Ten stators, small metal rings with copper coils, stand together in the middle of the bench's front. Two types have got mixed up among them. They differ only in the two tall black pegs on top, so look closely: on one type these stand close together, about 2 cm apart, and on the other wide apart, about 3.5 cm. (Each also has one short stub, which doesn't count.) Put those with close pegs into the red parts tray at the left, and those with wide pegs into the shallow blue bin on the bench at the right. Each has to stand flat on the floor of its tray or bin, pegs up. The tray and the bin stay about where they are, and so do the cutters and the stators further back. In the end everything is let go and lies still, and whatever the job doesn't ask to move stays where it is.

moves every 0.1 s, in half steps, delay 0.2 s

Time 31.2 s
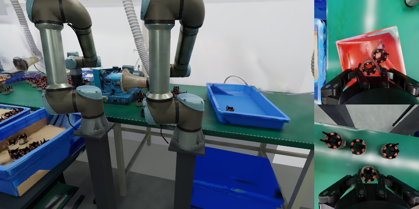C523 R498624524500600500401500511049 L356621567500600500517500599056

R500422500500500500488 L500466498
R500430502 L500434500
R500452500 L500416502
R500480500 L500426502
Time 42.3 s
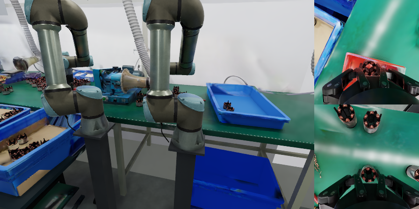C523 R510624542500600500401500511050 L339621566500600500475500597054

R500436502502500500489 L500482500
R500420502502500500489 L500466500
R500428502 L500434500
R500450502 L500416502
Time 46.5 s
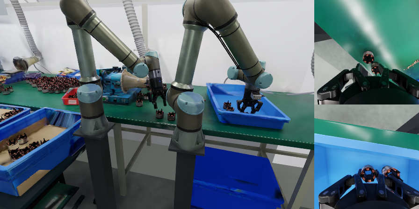C523 R633622493500600500401500511049 L509611499519594470580502559067

L549504484500510496500
L521502492
L510500495
hold
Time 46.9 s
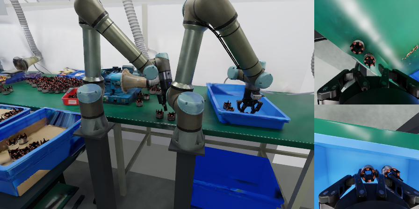C523 R633622493500600500401500511049 L521612494519593468585500552067

hold
R500500500500500500514 L500512500
R500502500500500500514 L502524500
R500500500500500500514 L502546500
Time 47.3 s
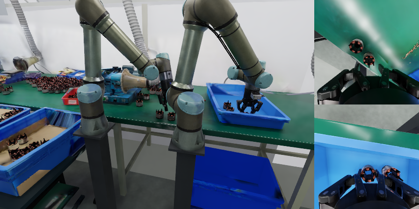C523 R633622493500600500401500511049 L522612494520593468586500552067

R500500500500500500505 L500558500
R500494500 L498550500
R500488500 L498534500
R500472500 L500514500500500502484
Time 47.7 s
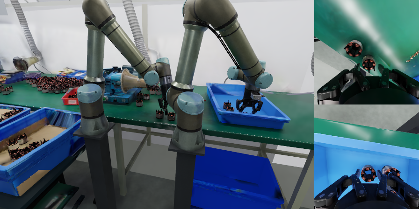C523 R633622493500600500401500511062 L522619494520593468586500552067

R500462500 L500508500500500502484
R500446500 L500502500500500500470
R500438500 L500500500500500500484
R500436500 L500484500500500500486
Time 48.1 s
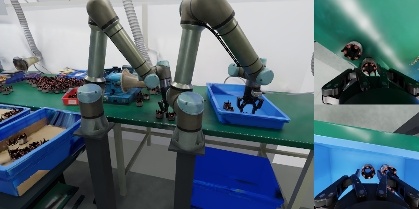C523 R633617493500600500401500511062 L522622494519593468586500552052

R500442500 L498468500500500500487
R500454500 L502436500500500498487
R502462500 L502420500
R500476500 L502428500
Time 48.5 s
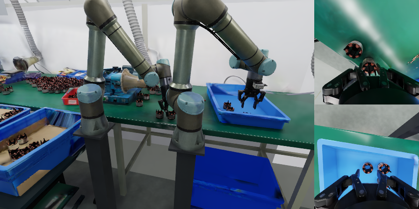C523 R632607493500600500401500511062 L522619494519593468586500552050

R500484500 L502452500
R500492500 L502478500
R500496500 L502488502
hold
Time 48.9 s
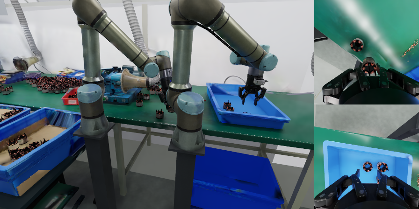C523 R633603493500600500401500511062 L522608494519593468586500552050

hold
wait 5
L484500505500492500490
L469500512500486500490
L428498532500468500490
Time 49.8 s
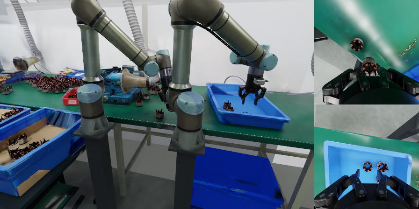C523 R632602493500600500401500511062 L522607494520593468585500552050

L399498546500456500490
R486500501 L372496558500442500490
R472500502 L364496559500440502490
R438500505 L360496561500436502490
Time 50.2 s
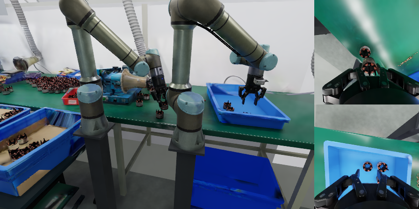C523 R632602493500600500401500511062 L508606500526593473572500569050

R414500505 L360496561500438500490
R390498507 L360496561500438500490
R382498507 L358496561500438500490
R374500508 L358498559500436502490
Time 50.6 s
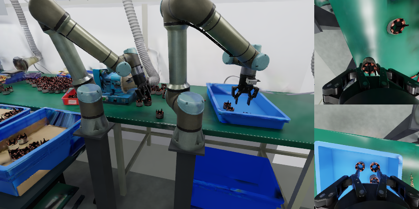C523 R620602494500600501401500511062 L483605512535593485540500592050

R370502508 L358498559500438500490
R370502508498500500505 L356496556500438500490
R370502508498500500505 L354496554500438500490
R370506506500500500505 L355498550498436500490
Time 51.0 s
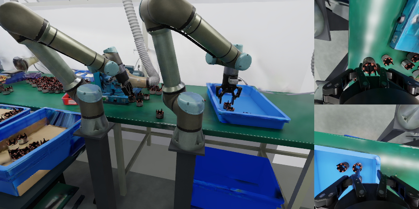C523 R597602496500600501401500511062 L457604523538593500501500600050

R370508506 L353498550498438500490
R370512508 L353498544498438500490
R370514508 L353496542500438502490
R370516508 L353496540500438502490
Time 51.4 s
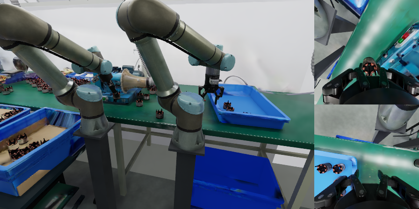C523 R573603497500600501401500511067 L430603532535593514461500592050

R370516506 L351496540500438500490
R370516506 L349498540500436500490
R370518506 L351500538500436500490
R372516508 L351502540500436500490
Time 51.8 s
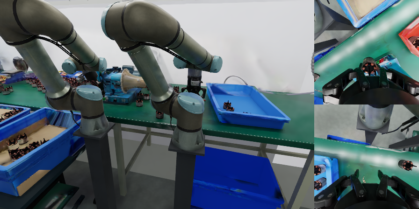C523 R549606499500600501401500511067 L403602540526593527428500570050

R372518508 L351504540500438500490
R380516505 L353506542500438500490
R386516507 L355508542498440500490
R404512508 L375510538498448500490
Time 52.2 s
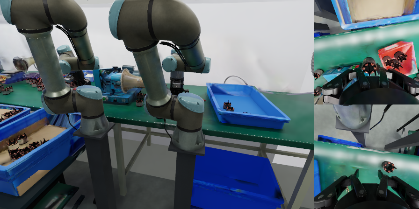C523 R525609500500600501401500511067 L375602548513593536406500535050

R416510507 L390510533500454500490
R442506505 L427508522500468500490
R460506503 L451506514500478500490
R484502503 L480504506500492500490
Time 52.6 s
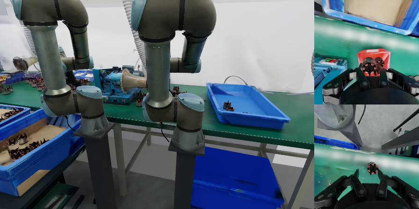C523 R507611501500600501401500511067 L353604554501593538400500504050

R494502502 L490502503
hold
hold
hold
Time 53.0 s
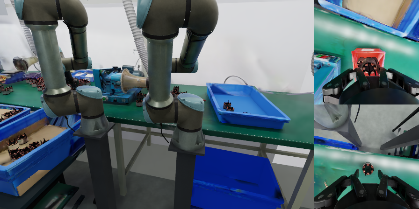C523 R504612501500600501401500511067 L348604556499593538400500497050

hold
R500514500 L502522498
R500526500 L502542494498502500490
R500550498 L502570494
R500562498 L500582496
R500556498 L500574498
R500540500 L502554498
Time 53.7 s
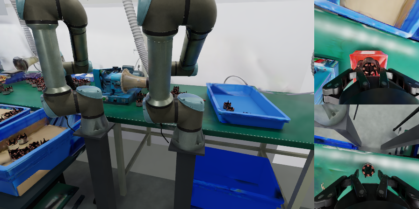C523 R504618502500600501401500511067 L348612555499593537400500498050

R500518500498500500484 L502526498500500500514
R500508498498500500484 L502512498500500500505
R500498498500500500470 L500500498500500500505
R500496500500500500485
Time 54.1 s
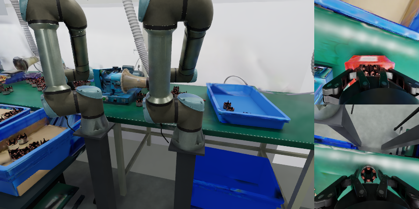C523 R504624502500600500401500511059 L348621555499593537400500498053

R500482500500500500486 L500484498
R500466500500500500487 L500468500
R500438502502500500487 L500424502
R500420502 L500396502
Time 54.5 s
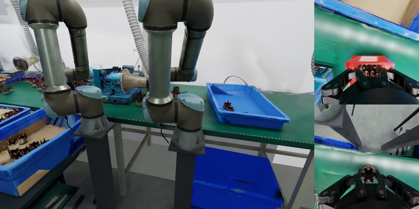C523 R504623501500600500401500511050 L349620555499593537400500498055

R500430502 L493388541502500500507
R500452500 L486408579500500500507
R500480500 L484440602500500500513
R500490502 L485460593500500500507
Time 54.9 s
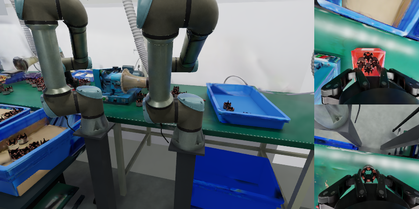C523 R504611501500600500401500511050 L348603559499593537400500498058

L489482565500500500508
L493488543
L497496516
L499498508
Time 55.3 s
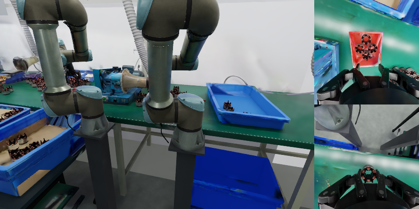C523 R504609501500600500401500511050 L345595574499593538400500498068

hold
hold
R518498501
R534494501
R579488504
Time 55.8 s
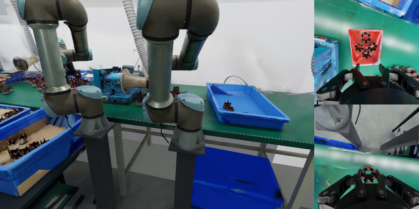C523 R504609502500600500401500511050 L345595576499593537400500498069

R609484507
R641480509
R645480509
R651478510
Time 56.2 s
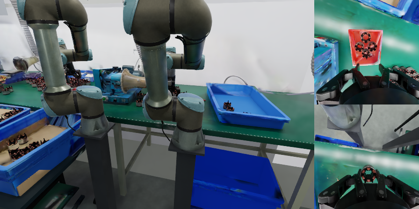C523 R519606503500600500401500511050 L345595576499593537400500498069

R649478512
R651478512
R649478510
R651480510
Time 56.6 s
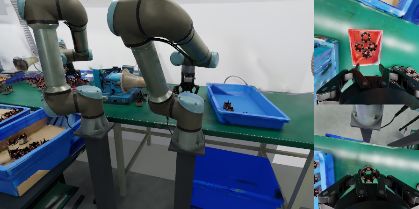C523 R547602505501600500401501511050 L345595576499593537400500498069

R651482512
R651490512
R651492512
R651498512
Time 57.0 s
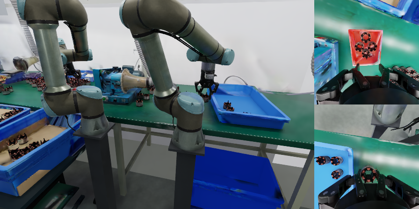C523 R575599507500600500401500511050 L345595576499593537400500498069

R651498512
R651500512
R651500512
R647514512
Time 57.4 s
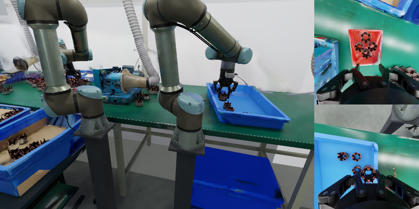C523 R604598509500600500401500511050 L345595576499593537400500498069

R641528511
R599568508
R557600506
R514606501
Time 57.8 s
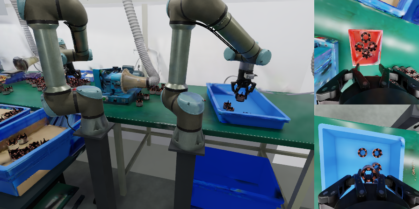C523 R630601512500600500401500511050 L345595576499593537400500498069

R504590500
R498560498
R498546500
R498522500
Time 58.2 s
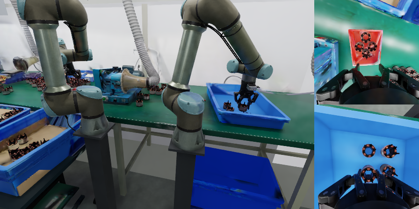C523 R635618512501600500401500511050 L345595576499593537400500498069

R498512500
hold
hold
hold
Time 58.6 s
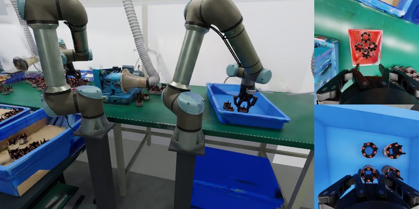C523 R635622512500600500401500511050 L345595576499593537400500498069

hold
R500500500500500500514
R500500500500500500512
R500500500500500500512
hold
R500482500
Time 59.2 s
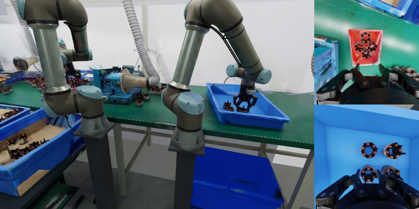C523 R635622512500600500401500511060 L345595576499593537400500498069

R500464500
R498416500
R494382502
R445394512502494500500
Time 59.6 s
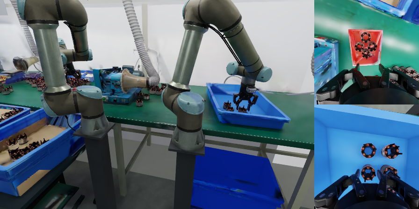C523 R635618512500600500401500511062 L345595576499593537400500498069

R395432522504490500500
R356474529504486502500
R352488532506488502500
R348500532506486502500
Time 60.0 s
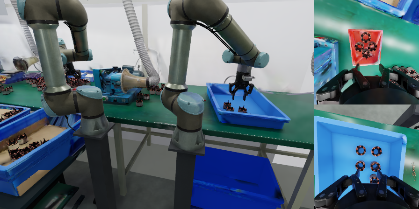C523 R622603515500600502400500507062 L345595576499593537400500498069

R348500532506486500500
R348502532506486500505
R348504532506488500505
R348506532506488502505
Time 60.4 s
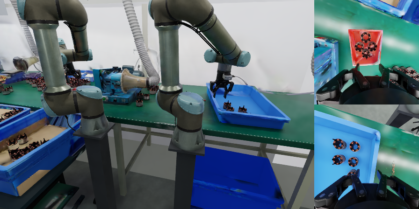C523 R594602520499600505400499498062 L345595576499593537400500498069

R348506532506486500500
R348510532506486500500
R348510532506486500500
R348512532504488502500
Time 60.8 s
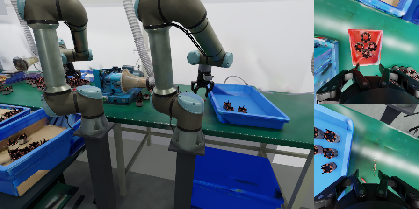C523 R566604526498600509401499489067 L345595576499593537400500498069

R348510532506486502500
R348512532506486502500
R348514530506486502500
R348514530504488502500
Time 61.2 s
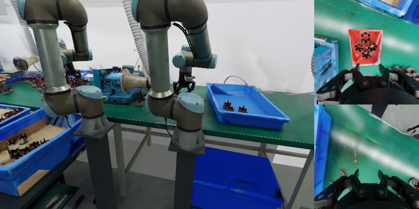C523 R538606532496599512402499480067 L345595576499593537400500498069

R350512532504488500500
R350510534506486500500
R348512532506486500500
R350512532506486502500
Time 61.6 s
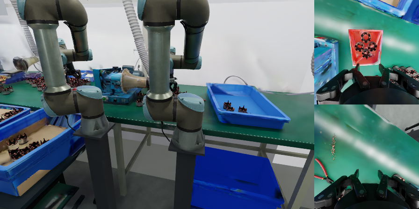C523 R510608538494599515404499472067 L345595576499593537400500498069

R350512532506488502500
R370510528504488502500
R385510523504490500500
R425506516502494500500
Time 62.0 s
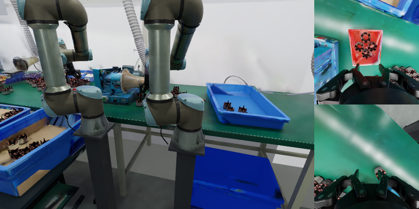C523 R482611544492598518407499464067 L345595576499593537400500498069

R449504512
R480500506
R490500503
hold
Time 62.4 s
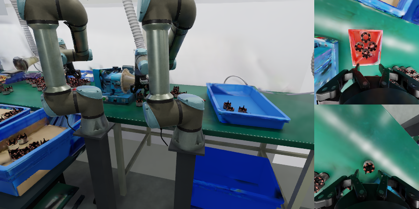C523 R469612547491598519408499460067 L345595576499593537400500498069

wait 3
R500514500
R500528500
R500550500
R500562500
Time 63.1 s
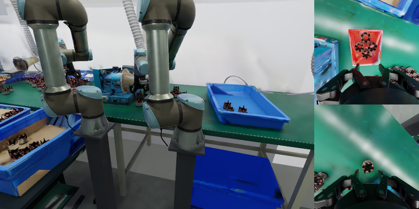C523 R468613547491598519408500460067 L345595576499593537400500498069

R500556500
R500540498
R500516498502498500484
R502506498500498500484
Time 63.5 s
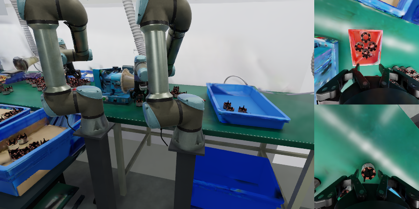C523 R468623547491598519408500460067 L345595576499593537400500498069

R502498500500498500470
R500498500500500500485
R498480502502500500486
R500464502502500500489
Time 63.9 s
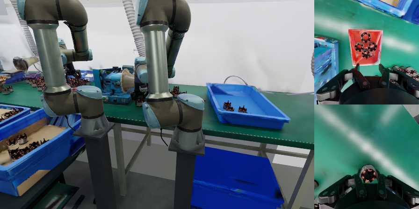C523 R468624547491598518409500460050 L345595576499593537400500498069

R500434502500500500489
R500418502500500500489
R500428502
R500450502
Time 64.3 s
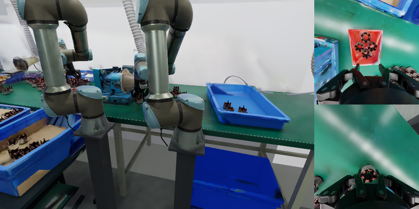C523 R468617547492598518409500460049 L345595576499593537400500498069

R500478502
R500488502
hold
hold
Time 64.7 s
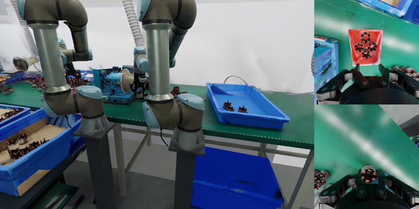C523 R468609547492598519409500460049 L345595576499593537400500498069

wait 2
R516496499
R532496497
R576492494
R608490490
R637486487
